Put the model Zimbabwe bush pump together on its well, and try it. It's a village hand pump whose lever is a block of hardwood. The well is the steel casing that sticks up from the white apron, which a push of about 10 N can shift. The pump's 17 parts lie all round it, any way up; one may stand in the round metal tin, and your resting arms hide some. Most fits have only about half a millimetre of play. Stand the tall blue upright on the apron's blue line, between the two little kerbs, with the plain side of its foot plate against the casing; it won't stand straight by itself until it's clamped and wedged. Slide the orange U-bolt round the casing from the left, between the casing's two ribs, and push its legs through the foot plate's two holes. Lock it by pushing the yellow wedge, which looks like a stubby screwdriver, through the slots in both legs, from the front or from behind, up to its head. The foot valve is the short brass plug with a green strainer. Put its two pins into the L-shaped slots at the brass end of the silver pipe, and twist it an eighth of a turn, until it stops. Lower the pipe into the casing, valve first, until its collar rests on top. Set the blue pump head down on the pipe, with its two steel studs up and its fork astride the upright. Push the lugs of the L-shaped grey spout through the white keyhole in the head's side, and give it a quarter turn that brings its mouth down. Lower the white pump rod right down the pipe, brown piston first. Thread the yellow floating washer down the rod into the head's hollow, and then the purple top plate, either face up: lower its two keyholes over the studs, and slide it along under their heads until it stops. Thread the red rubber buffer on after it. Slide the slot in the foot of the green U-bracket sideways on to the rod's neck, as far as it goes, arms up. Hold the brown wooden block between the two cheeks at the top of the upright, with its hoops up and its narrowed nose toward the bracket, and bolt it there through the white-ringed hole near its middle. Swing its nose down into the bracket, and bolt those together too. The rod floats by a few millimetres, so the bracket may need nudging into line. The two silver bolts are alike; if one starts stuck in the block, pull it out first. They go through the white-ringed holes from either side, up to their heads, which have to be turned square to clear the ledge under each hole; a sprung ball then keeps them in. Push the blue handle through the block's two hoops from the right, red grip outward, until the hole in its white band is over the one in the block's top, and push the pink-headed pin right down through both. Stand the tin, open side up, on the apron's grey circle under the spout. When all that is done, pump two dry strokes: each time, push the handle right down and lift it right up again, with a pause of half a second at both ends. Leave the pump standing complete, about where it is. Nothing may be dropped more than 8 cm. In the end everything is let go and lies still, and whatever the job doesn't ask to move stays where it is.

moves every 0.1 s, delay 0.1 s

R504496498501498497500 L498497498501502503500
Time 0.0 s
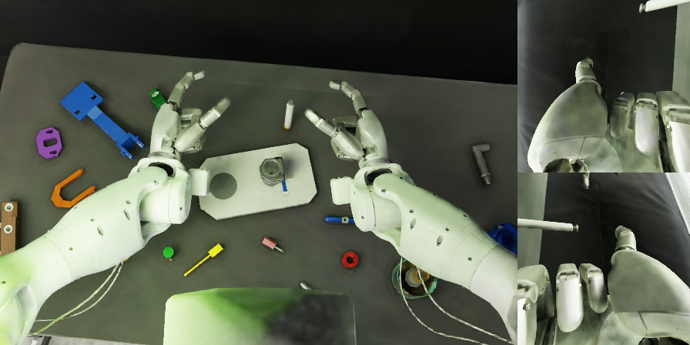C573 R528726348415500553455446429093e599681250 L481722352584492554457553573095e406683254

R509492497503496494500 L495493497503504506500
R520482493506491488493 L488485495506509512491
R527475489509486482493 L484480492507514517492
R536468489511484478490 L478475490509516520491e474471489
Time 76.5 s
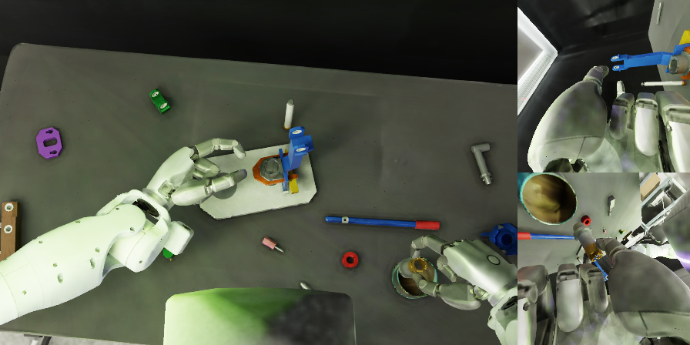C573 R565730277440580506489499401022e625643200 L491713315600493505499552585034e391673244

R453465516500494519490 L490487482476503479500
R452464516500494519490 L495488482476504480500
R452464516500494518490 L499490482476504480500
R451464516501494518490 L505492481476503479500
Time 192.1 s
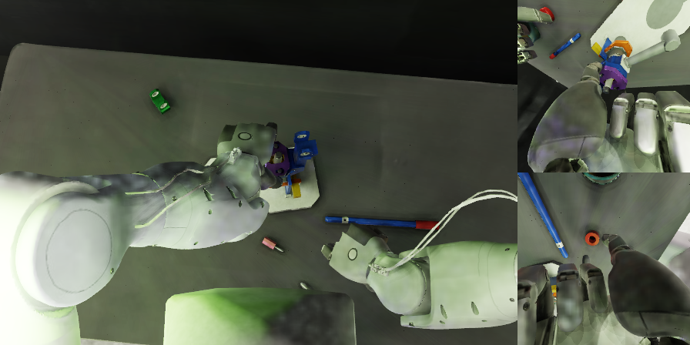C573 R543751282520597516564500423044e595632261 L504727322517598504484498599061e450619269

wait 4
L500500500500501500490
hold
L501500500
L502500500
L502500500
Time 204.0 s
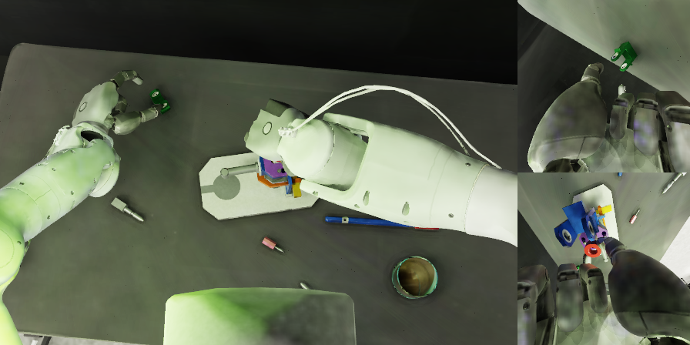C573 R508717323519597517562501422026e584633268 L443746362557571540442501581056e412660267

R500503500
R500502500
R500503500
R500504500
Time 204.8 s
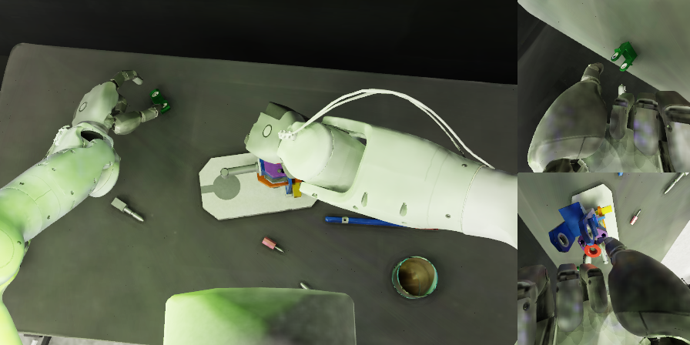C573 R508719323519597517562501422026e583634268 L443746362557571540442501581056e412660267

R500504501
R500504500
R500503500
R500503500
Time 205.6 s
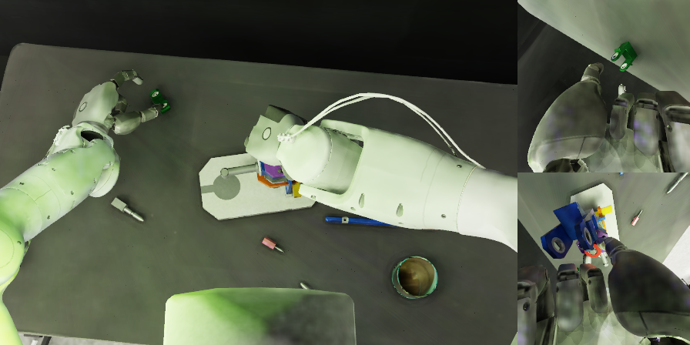C573 R508722323519597517562501422026e583635269 L443746362557571540442501581056e412660267

hold
hold
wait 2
R500500500501500500517
R500500500501500500517
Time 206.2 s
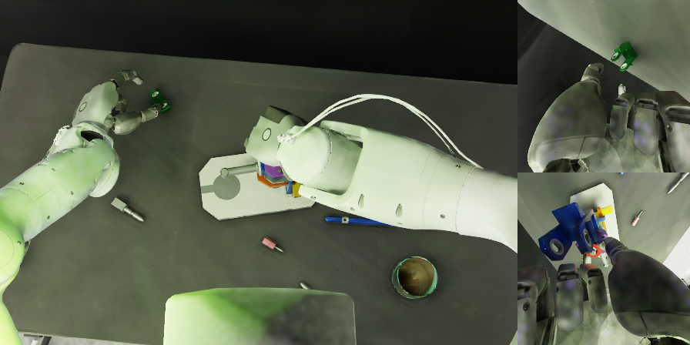C573 R508722323519597517562502422026e583635269 L443746362557571540442501581056e412660267

R500500500500500500515
hold
hold
hold
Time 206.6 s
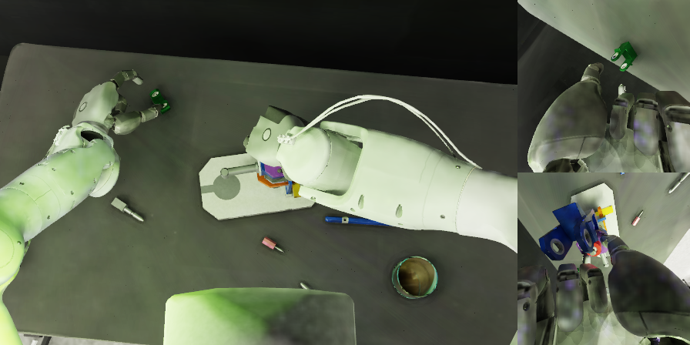C573 R508722323519597517562502422039e583635269 L443746362557571540442501581056e412661267

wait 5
R499493499 L503506502
R498486497 L505512504
R495479495499501501500 L508517505500499500494
R492476494498502501500 L508520505500499500494
R483481488492504504500 L507516504500500500495
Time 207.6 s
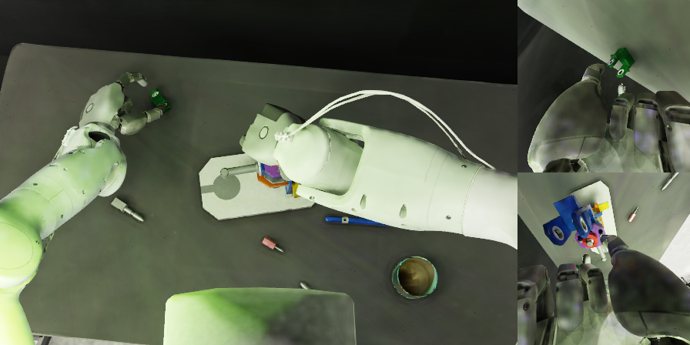C573 R506716321518597516561502421039e583633268 L445751364557571541441500581051e416666268

R475487482487507507500 L506511503
R466484476481510510507 L504505501
R458479473477512512507 L502501500
R456473478476512513507
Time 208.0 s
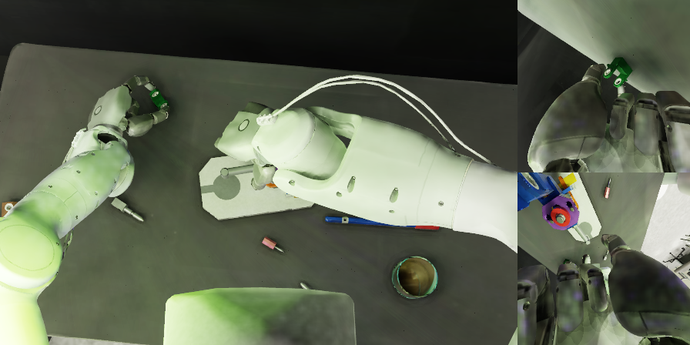C573 R493708313505599491551490415043e580633270 L447755364557571541441500581046e420670268

R457469484476512514505
R463466494478512515506
R467463503479511515505
R475460513480511517506
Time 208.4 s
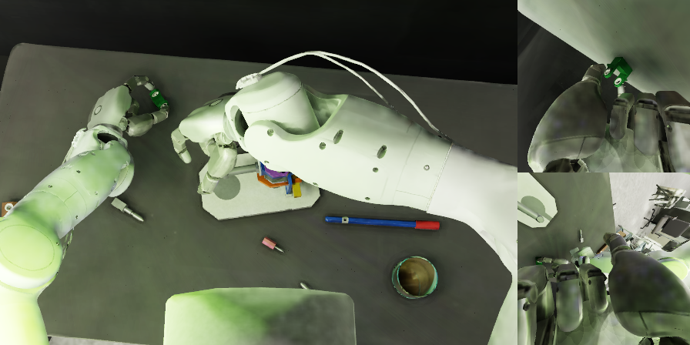C573 R475693309477588459539470413051e574636273 L447755364557571541441500581046e420670268

R481458520481510519505
R491461525480509521506
R499465526480509523500
R511473526479509523505
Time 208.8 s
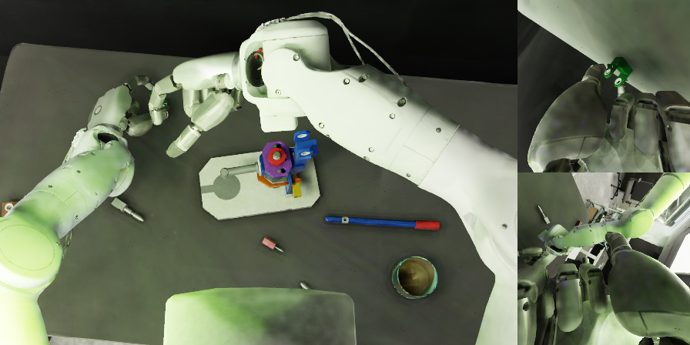C573 R469676318445561442538457418057e572642274 L447755364557571541441500581046e420670268

R519479525479508524500
R525486522479507524505
R530491518478506524500
R535497514478506524505
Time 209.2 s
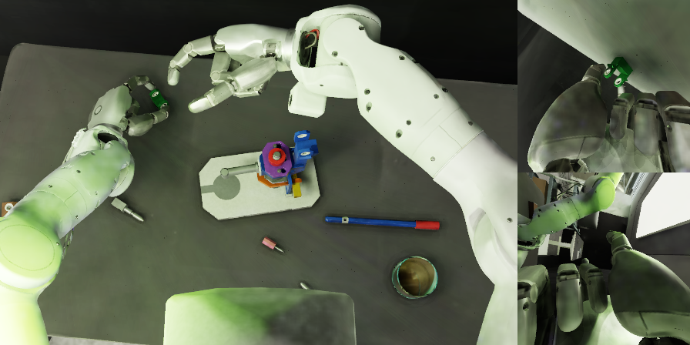C573 R478667328423515438548449429063e577652273 L447755364557571541441500581046e420670268

R537500511479506524500
R541502508479506525500
R544504505479505525500
R547506502479505525505
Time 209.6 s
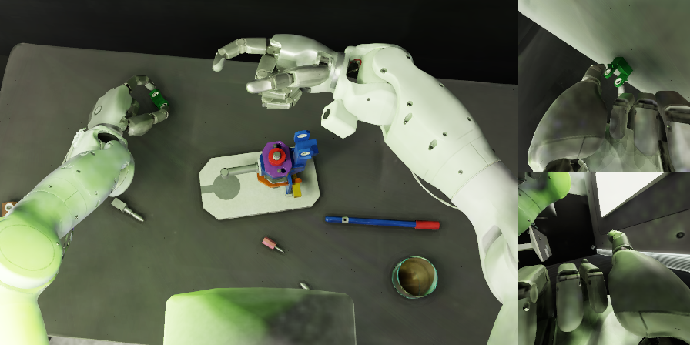C573 R495667332422465448563450440066e585665267 L447755364557571541441500581046e420670268

R549506499480505526505
R553505496481505526505
R555505494481505526500
R557505491481505527500
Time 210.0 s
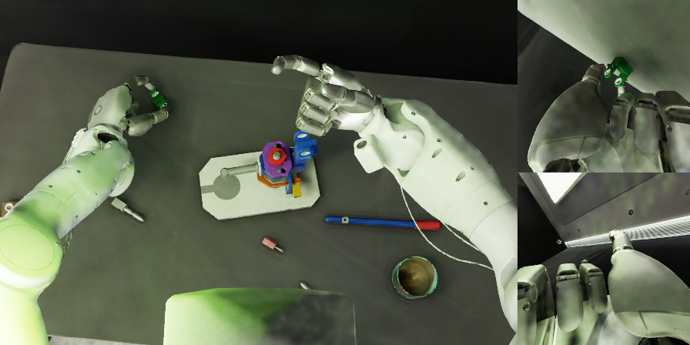C573 R517668330443424469577463448071e595674257 L447755364557571541441500581046e420670268

R558504488481505527500
R559503484482504527506
R559502481483503527506e526512461
R556501479482502527505e523519451
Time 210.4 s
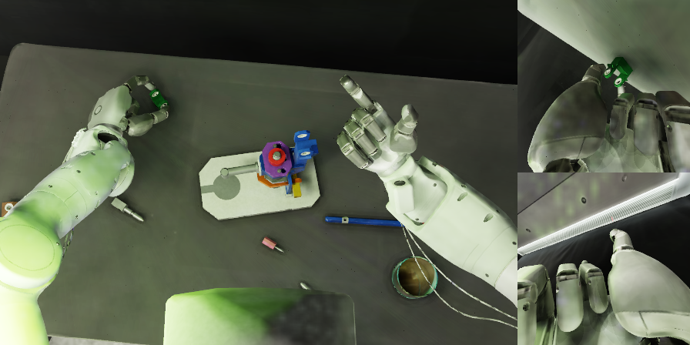C573 R542669323481402496586486451076e605679244 L447755364557571541441500581046e420670268

R553502476482501527500
R546503474482499526505
R540503473481497526500
R529506475480495525506
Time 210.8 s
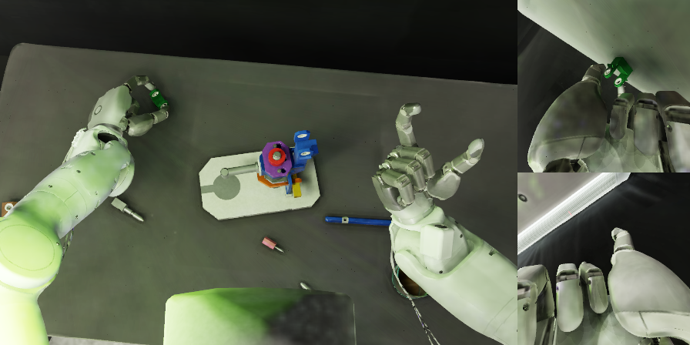C573 R564669311524405522587511452081e614682223 L447755364557571541441500581046e420670268

R520509477480493524500
R513514482482493519500
R507518486483494515500
R509530490481497512500e505491481
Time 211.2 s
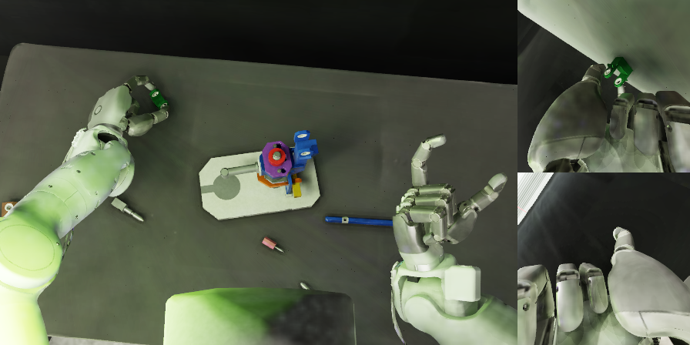C573 R571674302550429549585527454085e619676210 L447755364557571541441500581046e420670268

R511541493480499510500e503494481
R511552490478499509500
R511558488477499507500
R506558484478499507500
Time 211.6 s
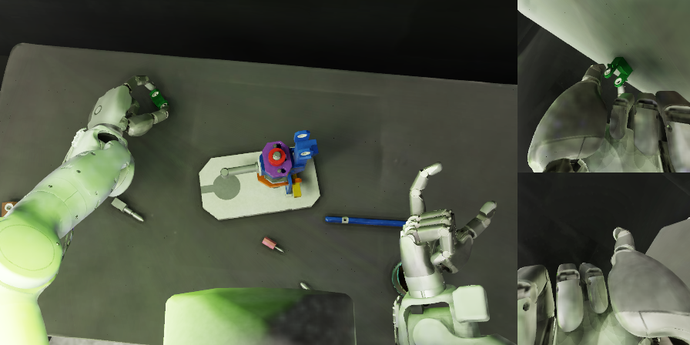C573 R576694298558457569581526448085e621672204 L447755364557571541441500581046e420670268

R501557481478498507500e499501485
R496555477479497506500e498503483
R492555472479498506500
R489551471480498506500
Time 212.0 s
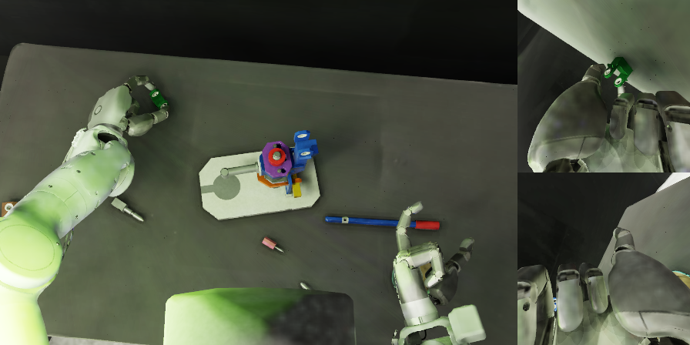C573 R575718289559488580580517443085e621671198 L447755364557571541441500581046e420670268

R486547470482497505500
R490545469483497503500
R494544469484498502500
R497537475487499500500
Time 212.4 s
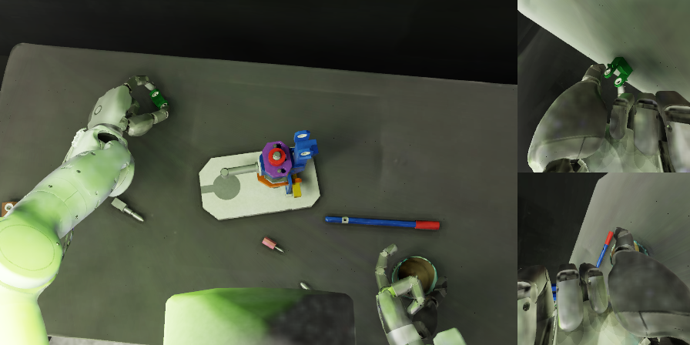C573 R570739276556514582582508443085e620673195 L447755364557571541441500581046e420670268

R500530480489499499500
R500520486493499500500
R500512491496500500500e497503493
R500505496e498502494
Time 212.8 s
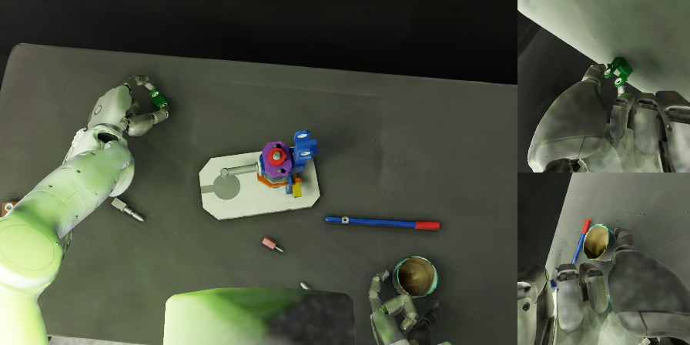C573 R569750268555526580582500443085e619675193 L447755364557571541441500581046e420670268

R500502499
hold
hold
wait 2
L500500500500500500460
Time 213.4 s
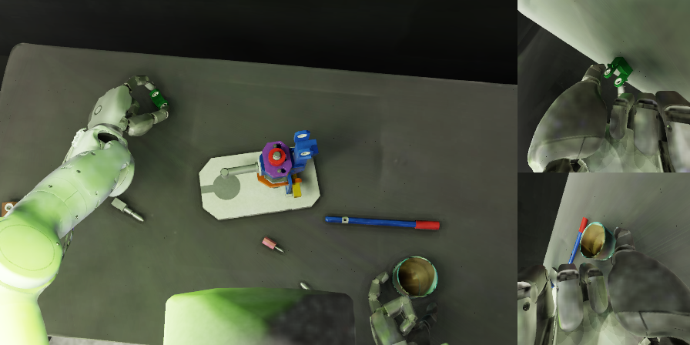C573 R569751267555526579582499443085e618675192 L447755364557571541441500581046e420670268

L500500500500500500460
L500500500500500500469
L500500500500500500469
L500500500500500500469
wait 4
L500492500
L500484500
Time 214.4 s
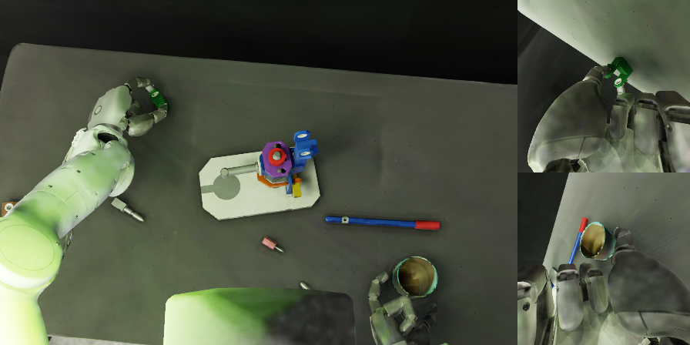C573 R569751267555526579582499443085e618675192 L447755364557571541441501581033e419669268

L505473498500501500490
L512465495499502500490
L522457492498503500490
L531454489497505500490
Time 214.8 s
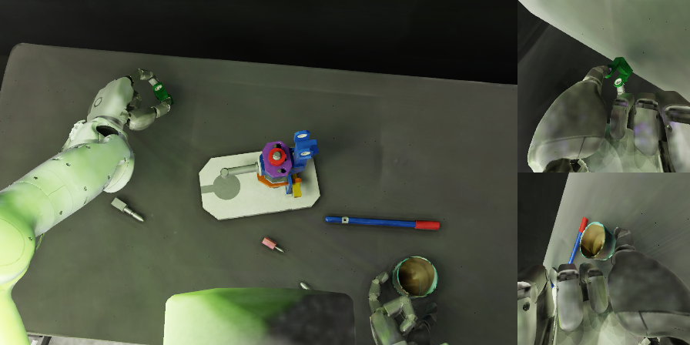C573 R569751267555526579582499443085e618675192 L452742362558572538444502582033e415657269

L535454486498506500490
L537456483498506500490
L538458481498507500490
L540461478499508500490
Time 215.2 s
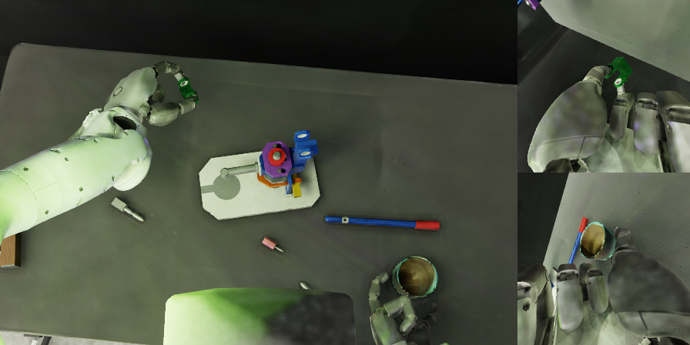C573 R569751267555526579582499443085e618675192 L468723354562573529452506587033e413639268

L542466474499509500490
L543470471500509500490
L544479466501510500490
L543485462501511500490
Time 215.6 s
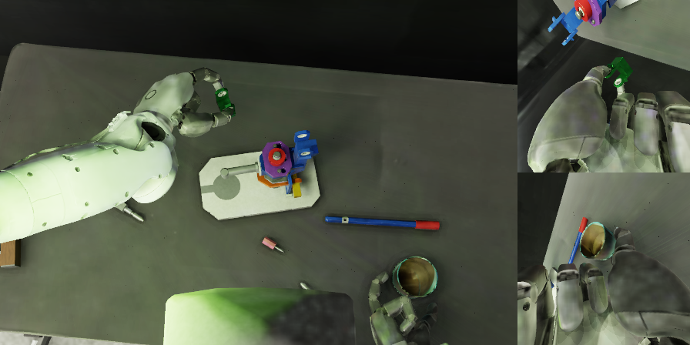C573 R569751267555526579582499443085e618675192 L486709341565573520464507593033e414628265

L540495459501511501490
L537503458502511501490
L528510465502509500490
L521514472503506500490
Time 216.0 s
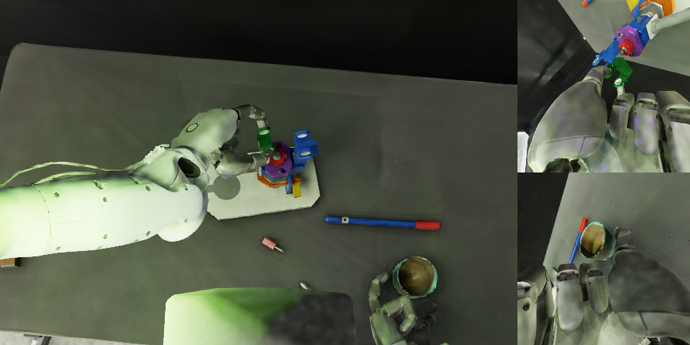C573 R569751267555526579582499443085e618675192 L502708323568573510480505598033e418624266

L513512480502504500490
L507509488e499509503
L503504495e497507501
hold
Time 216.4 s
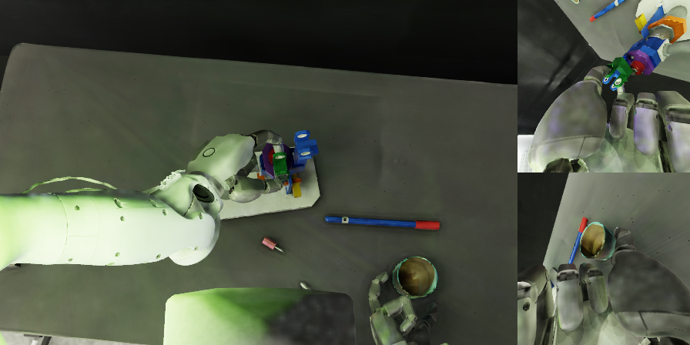C573 R569751267555526579582499443085e618675192 L508712315568573508485503599033e420627268

hold
hold
L499502501
L499503502500501500490
L500503502
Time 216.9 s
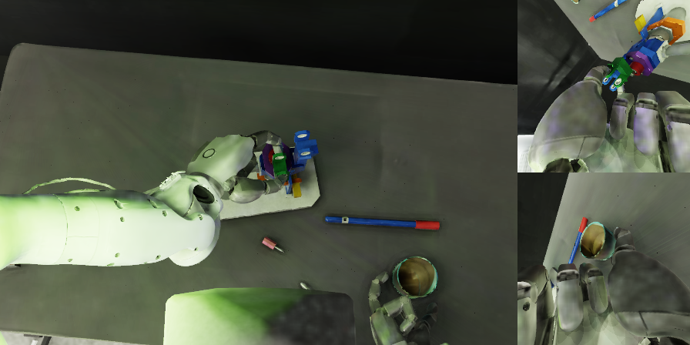C573 R569751267555526579582499443085e618675192 L507713316568573508485503599033e420627268

L500503501
L500503501
L500502501
L500501501e494506499
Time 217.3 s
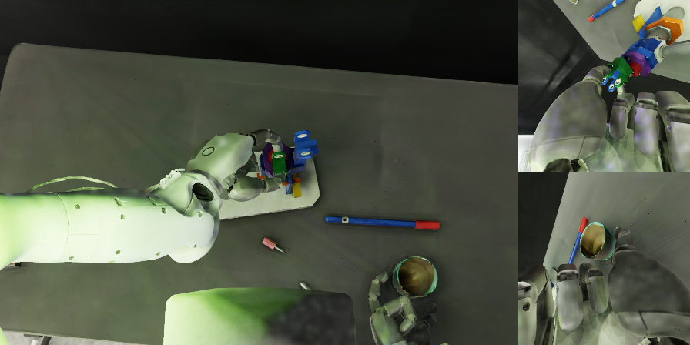C573 R569751267555526579582499443085e618675192 L507714316568573508486503599033e420628268

L500501502e493507499
L498501502
L499500501
L500500502
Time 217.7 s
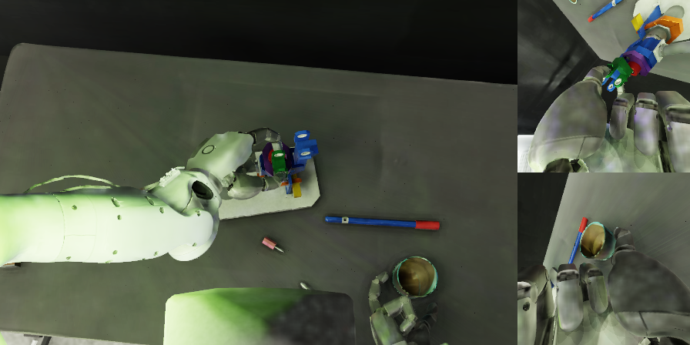C573 R569751267555526579582499443085e618675192 L507714317568573508486503599033e418630268

L500500502
L500501501
L500501501
L500500501
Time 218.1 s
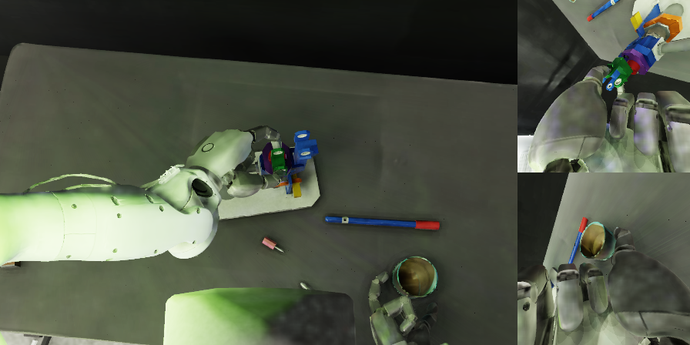C573 R569751267555526579582499443085e618675192 L507714318568573508486502599033e418630268

L500500502
L500500503e495506499
L500500502e495506499
L498501503
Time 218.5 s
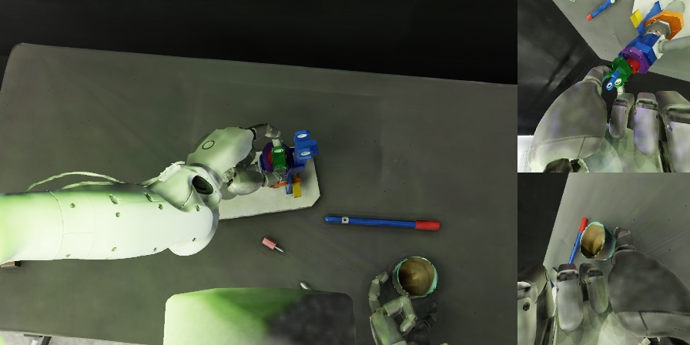C573 R569751267555526579582499443085e618675192 L507714319568573508486502599033e417631268

L499501503
L500500503
L500500503
L499500503
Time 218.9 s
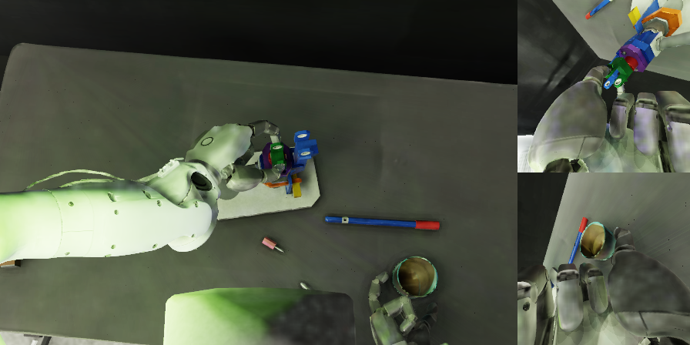C573 R569751267555526579582499443085e618675192 L506714321568573508486502599033e417632268

L500500503
L500501503
L500501502
L500500502
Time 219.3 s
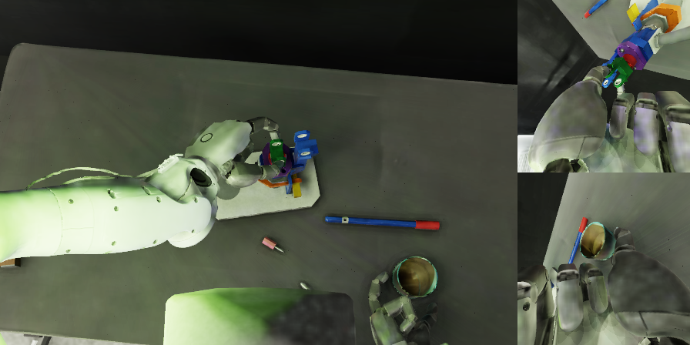C573 R569751267555526579582499443085e618675192 L506714322568573508486502599033e417632268

hold
L500500501
L500501502
L500501502
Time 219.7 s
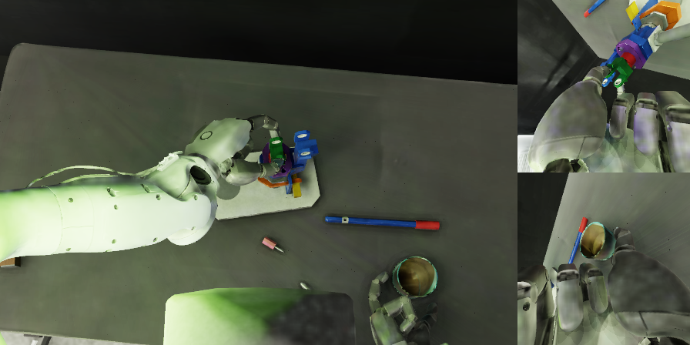C573 R569751267555526579582499443085e618675192 L506714323568573508486502599033e417633268

Le496504499
L500500501e496504499
L499500502
hold
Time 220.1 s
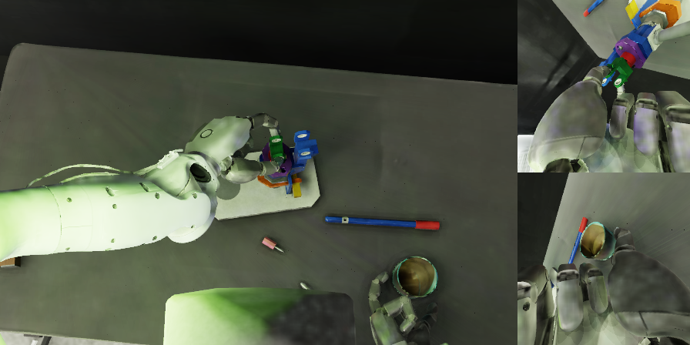C573 R569751267555526579582499443085e618675192 L506714324568573508486502599033e416634268

hold
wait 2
L500501499
L501500498
L501500498
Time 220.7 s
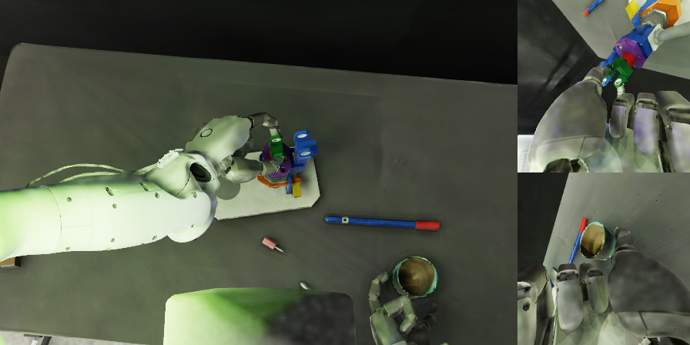C573 R569751267555526579582499443085e618675192 L506714324568573508486503599033e416634268

hold
hold
hold
L500500500500500500516
L500500500500501500516
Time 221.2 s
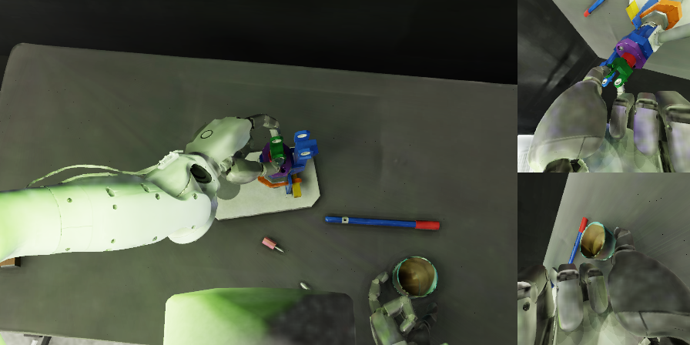C573 R569751267555526579582499443085e618675192 L506714323568573508486503599033e416634268

L500500500500501500513
hold
hold
hold
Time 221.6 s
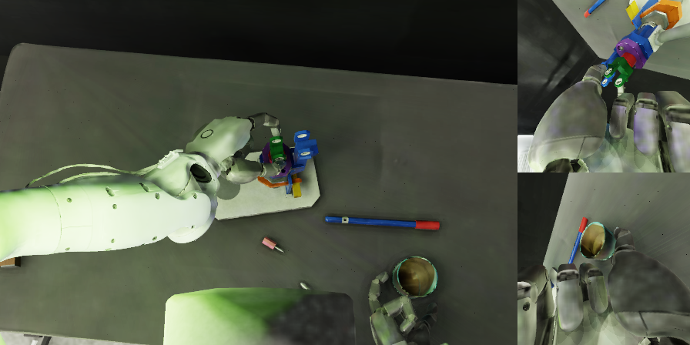C573 R569751267555526579582499443085e618676192 L506714323568573507487503599044e416634268

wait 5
R503502504499501500500
R505504509
R507507512500502500500
R509510514
R506509510
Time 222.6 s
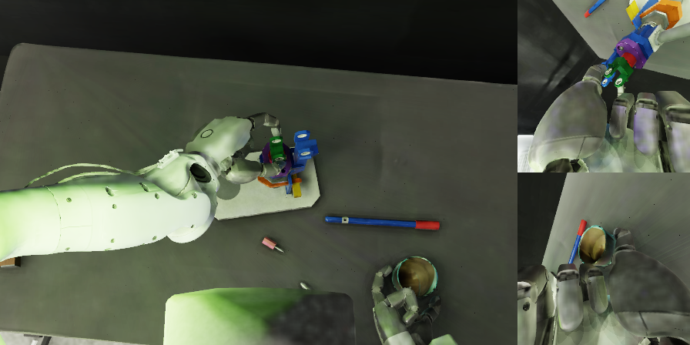C573 R572754271556527578581499442085e618677192 L506714323568573507487503599044e416634268

R504507506
R502504503500501500460
R500500501500501500460
R500500500500500500460
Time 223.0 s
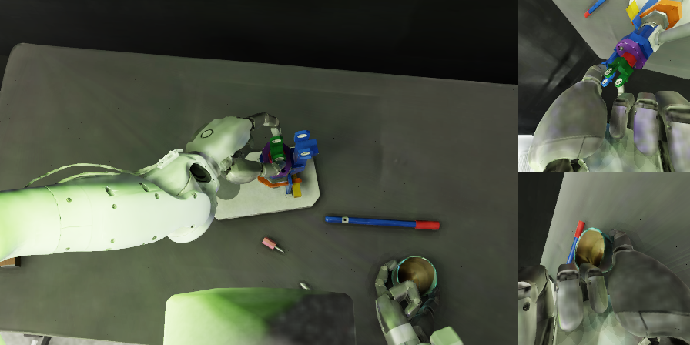C573 R574756274557527578581499441072e617679192 L506714323568573507487503599044e416634268

R500500500500500500460
R500500500500500500460
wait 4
R500492500 L498493500
R500485500 L495486499
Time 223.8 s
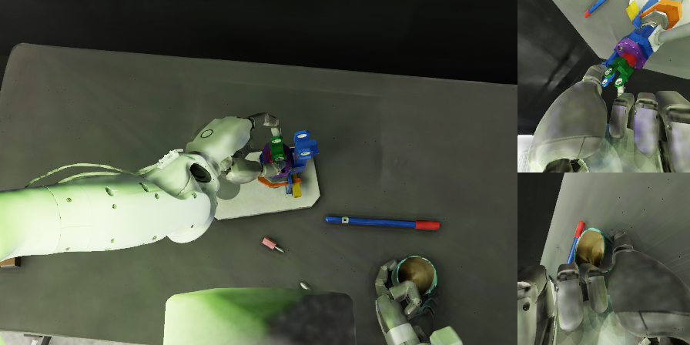C573 R574755274557527578581499441072e617679193 L506713323568573507487503599044e416633268

R498484503499499500490 L491481499500498500500
R495484506499499501490 L488480498
R482487514499497504490 L481492496498495502500
R470490521498494506490 L474503494496492503500
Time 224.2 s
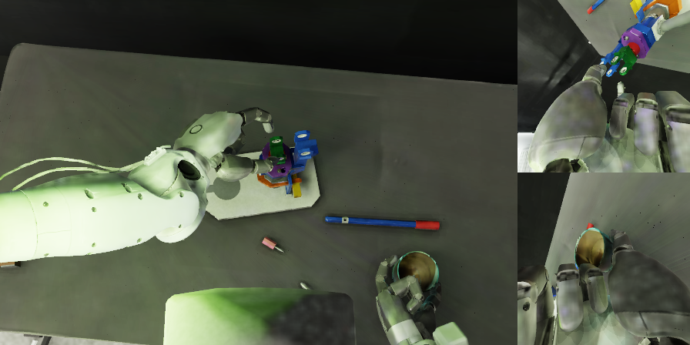C573 R571749276555529578582500442072e619676195 L502707322568573508485503599044e411629264

R458491526498491507490 L462511489494487504500
R451492528499489507490 L451517486492483506500
R448494526499488506490e481533506 L446518485492482506505
R446496524500487504490e478534509 L445519485492481506505
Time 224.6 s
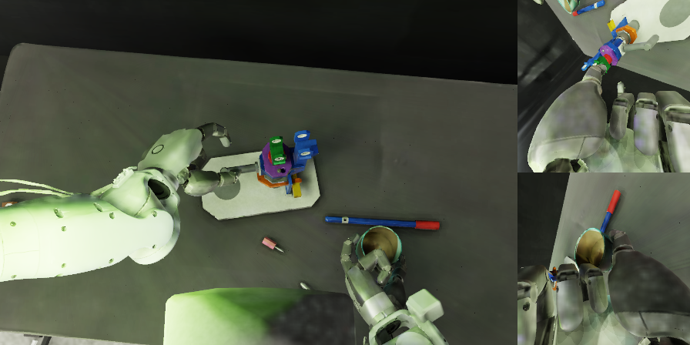C573 R553745288540536584589507455072e614685198 L484712317559579514464510593045e404625258

R445498523501487503490 L445519485492481506506
R445499522501486502490 L445519484492481506500
R445500521502486501490 L445519484491481507500e500485491
R444501521503486500490 L445519484491481507500e505483495
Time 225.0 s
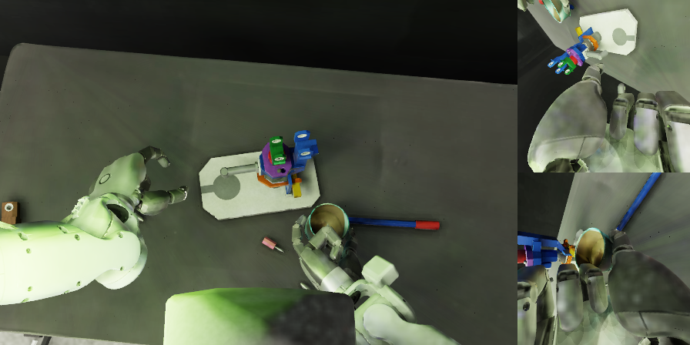C573 R529745298520536591596510475072e604698206 L459721311546587518438516577050e398623252

R443502520503486499490 L446518484493482507505
R443502519503487499490 L445519483492482506505
R443502519504487498490 L445520484491481506506
R443504517504486497490 L445520484491481507500e509493505
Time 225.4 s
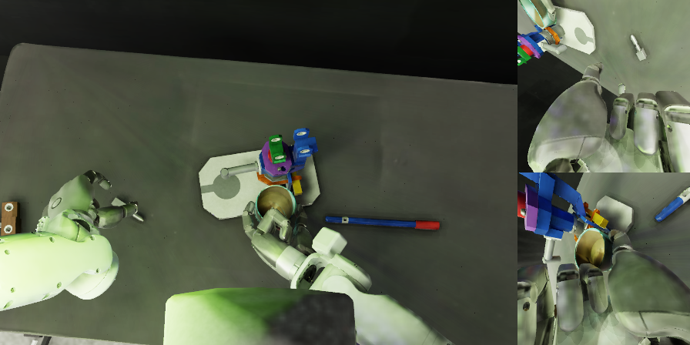C573 R505747308501532595600509496072e591708218 L434730305531593518418517554055e398619249

R449503515504488497490 L445520483492482507505e513493509
R454502513504490497490 L445518485493483507500
R466502510503493497490 L445519484492482506500
R475502508502495497490 L445520482491481506500e506507511
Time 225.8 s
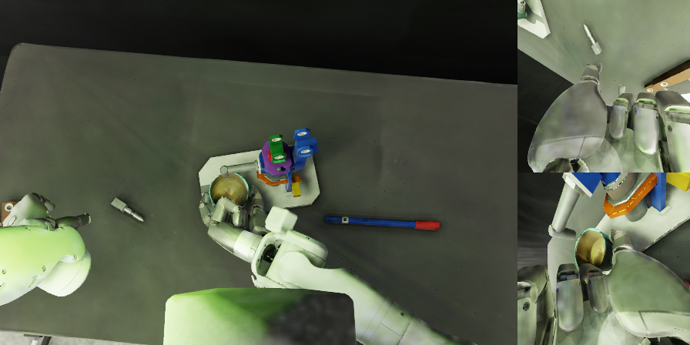C573 R485749315487527595599503513072e578711229 L410739299516598513405512527060e400619251

R491504510501497498490 L448520483491482506500e511507515
R504504511 L451518486492484506500
R508504509 L460515487494486505500
R509503507 L469512489495489504500
